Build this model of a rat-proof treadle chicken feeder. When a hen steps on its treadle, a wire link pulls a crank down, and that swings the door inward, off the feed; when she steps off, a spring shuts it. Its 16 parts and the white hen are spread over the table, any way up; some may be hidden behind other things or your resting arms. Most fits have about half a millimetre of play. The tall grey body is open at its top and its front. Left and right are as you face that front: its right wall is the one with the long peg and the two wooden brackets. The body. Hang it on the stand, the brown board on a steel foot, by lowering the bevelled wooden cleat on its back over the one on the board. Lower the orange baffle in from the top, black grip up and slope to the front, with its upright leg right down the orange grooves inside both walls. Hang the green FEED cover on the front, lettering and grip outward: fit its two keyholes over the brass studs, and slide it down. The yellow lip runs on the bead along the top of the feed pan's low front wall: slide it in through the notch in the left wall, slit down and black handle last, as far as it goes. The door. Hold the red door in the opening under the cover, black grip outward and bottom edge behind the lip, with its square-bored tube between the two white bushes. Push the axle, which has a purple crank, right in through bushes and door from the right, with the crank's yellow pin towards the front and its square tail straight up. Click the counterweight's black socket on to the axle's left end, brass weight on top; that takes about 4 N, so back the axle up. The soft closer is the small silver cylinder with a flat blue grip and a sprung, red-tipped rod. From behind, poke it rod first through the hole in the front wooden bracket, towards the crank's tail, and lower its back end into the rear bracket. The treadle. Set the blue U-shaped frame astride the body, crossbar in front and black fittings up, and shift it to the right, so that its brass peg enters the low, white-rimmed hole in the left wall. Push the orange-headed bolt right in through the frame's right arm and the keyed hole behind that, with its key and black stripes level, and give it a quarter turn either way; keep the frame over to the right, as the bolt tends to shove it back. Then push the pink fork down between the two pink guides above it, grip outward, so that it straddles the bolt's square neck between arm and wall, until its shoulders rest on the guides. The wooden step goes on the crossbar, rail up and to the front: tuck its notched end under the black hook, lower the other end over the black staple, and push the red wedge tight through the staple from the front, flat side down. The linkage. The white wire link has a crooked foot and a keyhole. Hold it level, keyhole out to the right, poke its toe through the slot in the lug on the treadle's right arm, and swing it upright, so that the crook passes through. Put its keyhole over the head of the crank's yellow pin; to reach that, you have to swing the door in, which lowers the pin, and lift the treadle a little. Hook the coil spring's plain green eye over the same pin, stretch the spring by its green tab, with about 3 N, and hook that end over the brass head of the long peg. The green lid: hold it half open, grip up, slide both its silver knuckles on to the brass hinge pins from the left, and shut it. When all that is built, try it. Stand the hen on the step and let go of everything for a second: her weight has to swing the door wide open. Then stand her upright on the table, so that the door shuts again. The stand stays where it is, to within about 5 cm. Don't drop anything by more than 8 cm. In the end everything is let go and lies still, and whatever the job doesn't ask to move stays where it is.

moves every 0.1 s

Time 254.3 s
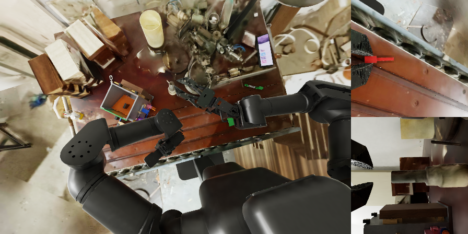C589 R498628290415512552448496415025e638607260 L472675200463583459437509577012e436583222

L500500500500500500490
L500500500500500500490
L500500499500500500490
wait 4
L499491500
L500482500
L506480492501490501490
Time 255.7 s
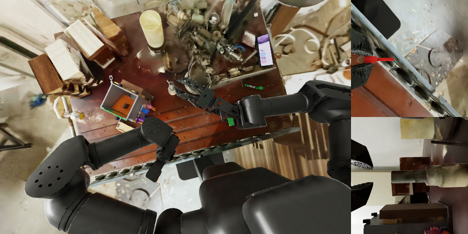C589 R498628290415512552448496415025e638607260 L478667191480585451412506547011e427576207

L510496489502471500490
L506496495502471499490
L503496499502470499490
L499496504502469499490
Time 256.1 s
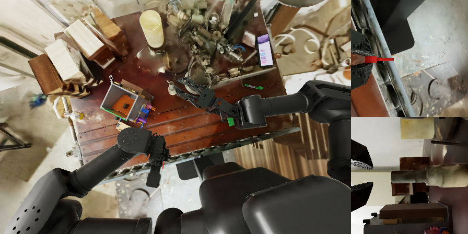C589 R498628290415512552448496415025e638607260 L480666189502586449400506506011e421575185

L497496508501470498490
L492497513501469499490
L489497516501469499490
L484498518501469499490
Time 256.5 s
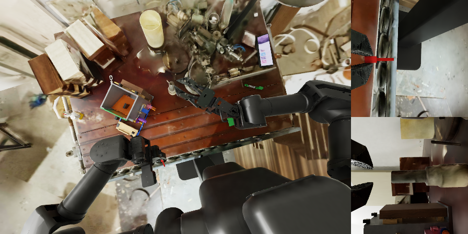C589 R498628290415512552448496415025e638607260 L477665194525586456407508463011e421576163

L481498519500469499490
L478499519500470499490
L475499519500470499490e508494473
L473500518499469498490e508491477
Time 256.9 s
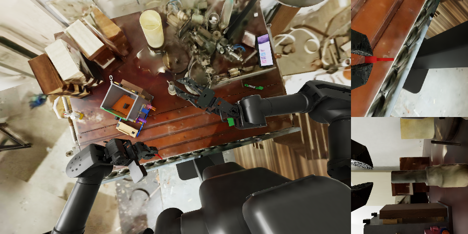C589 R498628290415512552448496415025e638607260 L469664202544585471432510427011e425577149

L470501512497470498490
L469502510497469498490
L469502511498469498490
L468504509498470498490
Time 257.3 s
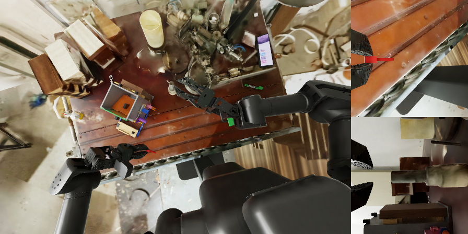C589 R498628290415512552448496415025e638607260 L457665206555583490470509405011e429576140

L468504507498470498490
L468504504497470498490e509491483
L469505502497470498490e509489485
L470506499497470498490
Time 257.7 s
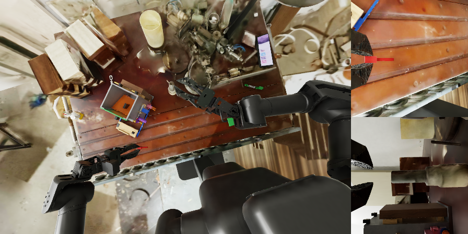C589 R498628290415512552448496415025e638607260 L444667208558581513513506401011e434573133

L472506498497470498490
L475505499498470498490
L477504500498470497490
L482504502499471497490e513489485
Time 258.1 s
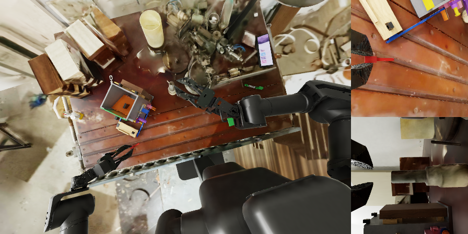C589 R498628290415512552448496415025e638607260 L434669209550579535555503416011e440572125

L484503505499471498490e513488486
L488502507498471499490
L491500513500471499490
L497498515501478499490
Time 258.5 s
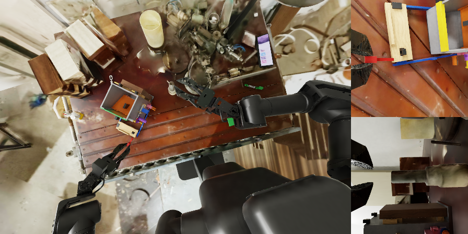C589 R498628290415512552448496415025e638607260 L428670213532579552584501446011e445569120

L499498513500485499490
L501497509501493499490
L500497504
L499499501e498496501
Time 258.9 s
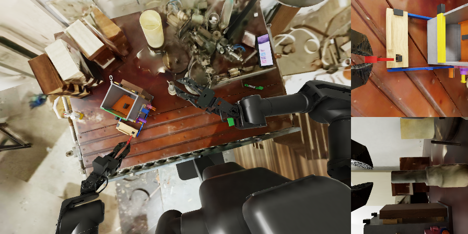C589 R498628290415512552448496415025e638607260 L429669215528579555589500454011e447569118

Le498496502
hold
L499499501
L499499501
L499499501
hold
L500502503500499501490
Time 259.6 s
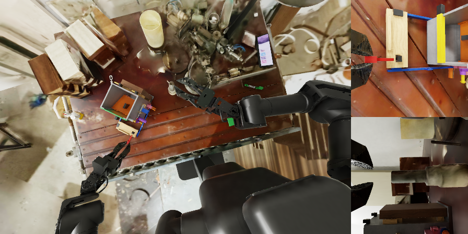C589 R498628290415512552448496415025e638607260 L428670216527579555589501455011e446568119

L501505505
L503503503
L502501502
hold
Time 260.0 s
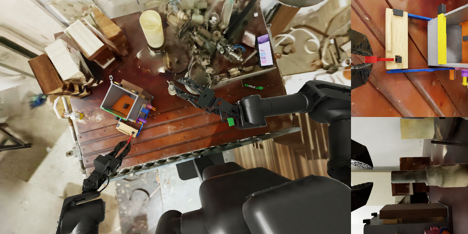C589 R498628290415512552448496415025e638607260 L429671216527579555589501455011e446568119

hold
L501500502
L502500503
L502500503
L502499503
L502499504
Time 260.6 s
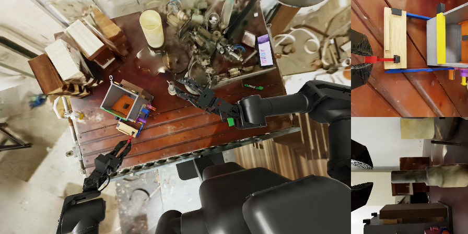C589 R498628290415512552448496415025e638607260 L429671217527579555589501455011e445568120

L503499506
L502498505
L502498506
L502498506
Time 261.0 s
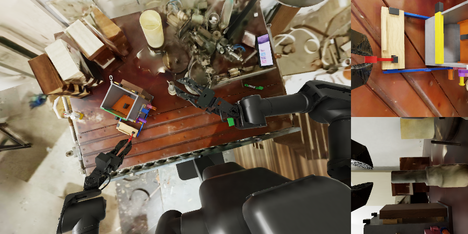C589 R498628290415512552448496415025e638607260 L430671219527579555589501455011e445569120

L502498507
L502498505
L502498505
L502498506
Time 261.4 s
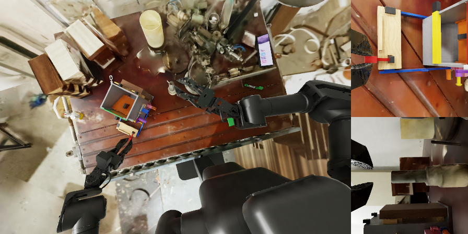C589 R498628290415512552448496415025e638607260 L431670220527579555589501455012e444569121

L502498507
L502498506
L501498505
L501499503
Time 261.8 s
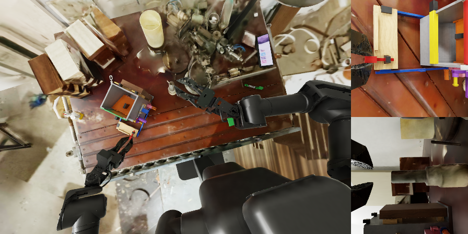C589 R498628290415512552448496415025e638607260 L432670222527579555589501455012e443569121

L500499502
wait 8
L500499501500500500514
L500499501500500500513
L500500500500500500511
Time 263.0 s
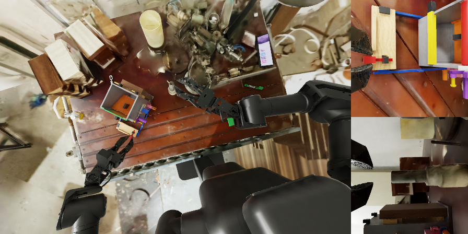C589 R498628290415512552448496415025e638607260 L432670223527579555589501455021e443569122

L500501499499499500505
hold
hold
hold
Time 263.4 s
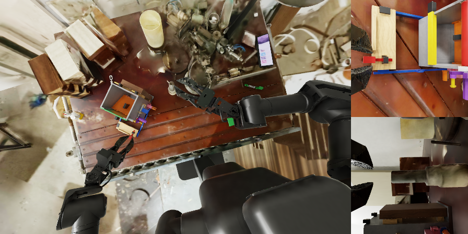C589 R498628290415512552448496415025e638607260 L432670223527579555590501456023e444569121

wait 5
L497493494
L495486490
L492489486505495493500
L492494484509490487500
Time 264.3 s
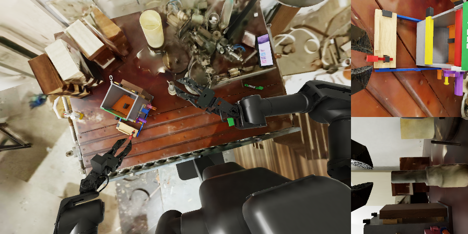C589 R498628290415512552448496415025e638607260 L430665219529574560591497459023e447569118

L489506484511488483500
L493511491513490481500
L495513494512495482500
L498511498511501483500
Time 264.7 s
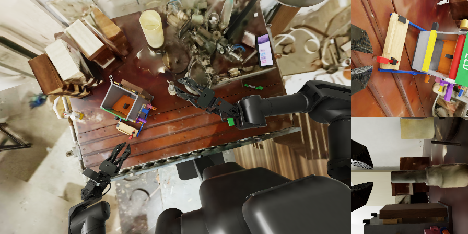C589 R498628290415512552448496415025e638607260 L429668215540553574592478466023e449580118

L499507502511505485500e486534520
L499506503511507487500
L500505505509507490500
L501503508507506492500
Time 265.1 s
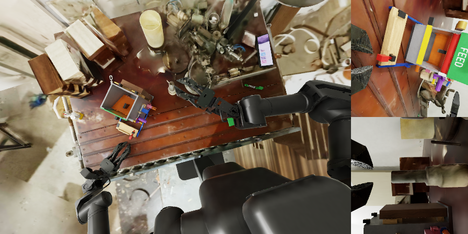C589 R498628290415512552448496415025e638607260 L429670216555534576583468454023e444592125

L502500510504503496500
L502500509
L502499505
L502500502
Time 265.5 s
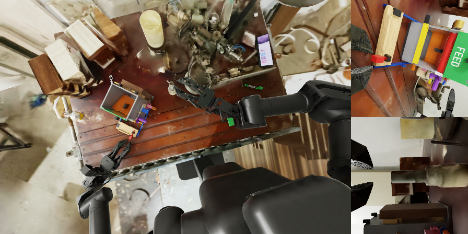C589 R498628290415512552448496415025e638607260 L430670218557531576582468452023e443595127

hold
hold
L502500502500501500477
L503500504500501500477
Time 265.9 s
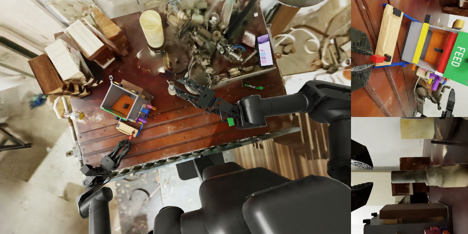C589 R498628290415512552448496415025e638607260 L430670219557532576581468452009e443595128

L503500505500500500485
L503500504
L503500504
L503501503
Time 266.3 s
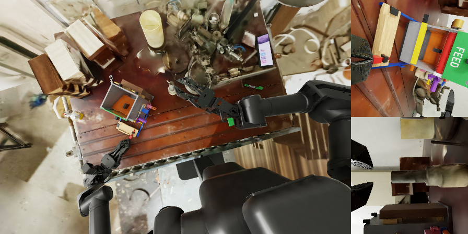C589 R498628290415512552448496415025e638607260 L431670221557531576582468452000e443595128

L504501504
L503501502
L502500502
L502500502
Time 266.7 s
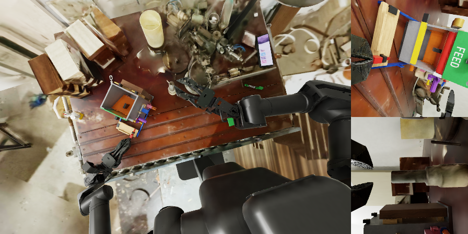C589 R498628290415512552448496415025e638607260 L432670222557531576582468452000e443595128

L503500503
L503500504
L500500500
L500500500
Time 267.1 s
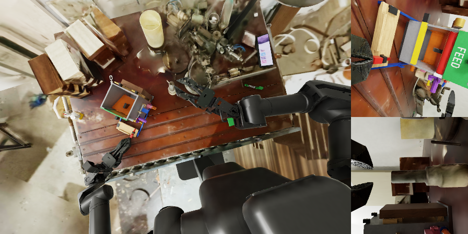C589 R498628290415512552448496415025e638607260 L432670222557532576582467452000e443595128

hold
hold
hold
L495498493500500500540
L490495485500500500540
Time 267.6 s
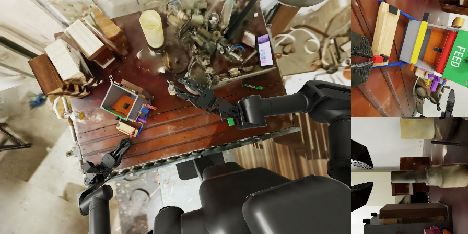C589 R498628290415512552448496415025e638607260 L431669221558531575581467452016e443593128

L481488486496496503540
L477483491492493505530
L471482513488492507518
L465486531485491509510
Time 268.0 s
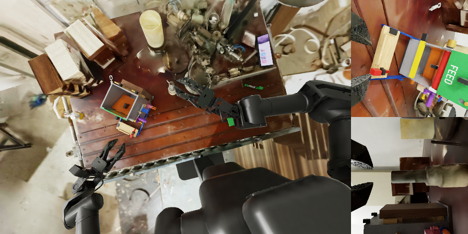C589 R498628290415512552448496415025e638607260 L420664222546546576588468466053e441584126

L466488547486492509500
L466493553486492509500
L472496559487493508500
L476496563489493508500
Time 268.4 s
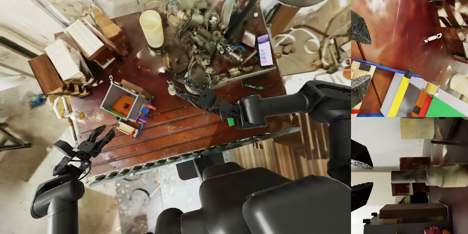C589 R498628290415512552448496415025e638607260 L406663244530566569595474484055e430577139

L483496564489494507500
L486495567489494507500e476490560
L492494568490494508500
L497498563489494507500
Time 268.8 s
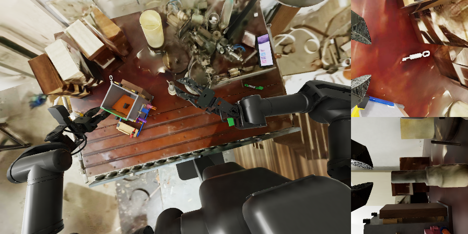C589 R498628290415512552448496415025e638607260 L400662270516579559598482498055e422574163

L502498558490493506500
L503495558491493507500
L506498550489493507500
L506499545489493507500
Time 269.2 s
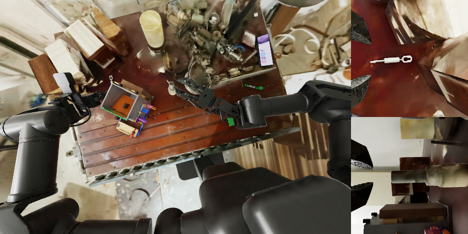C589 R498628290415512552448496415025e638607260 L401662291502588547599492511055e421571189

L503501531490494507500
L500503518492495506500e513505538
L499503507496497503500e507507517
L501503502
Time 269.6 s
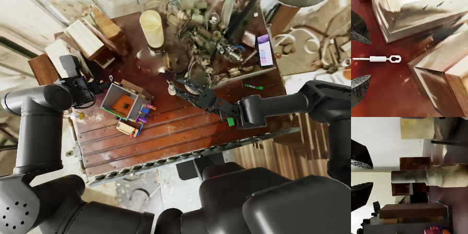C589 R498628290415512552448496415025e638607260 L402663298494592539599500517055e425571204

L499502497
L499501498
L499501498
hold
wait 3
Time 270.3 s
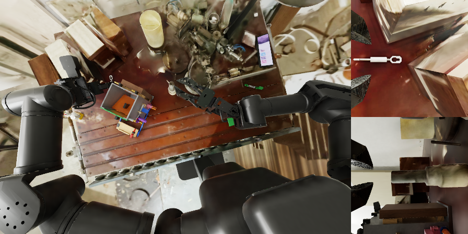C589 R498628290415512552448496415025e638607260 L402663298493592539599500517055e425572204

L499510502499499499483
L499520506499499499483
L500524508499500500487
L499524506499500500495
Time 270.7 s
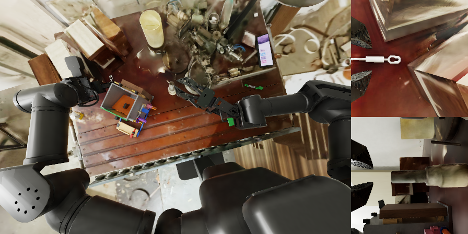C589 R498628290415512552448496415025e638607260 L401669301494592538598499518040e427574208

L498519506
L498517504
L499512503
L500509502
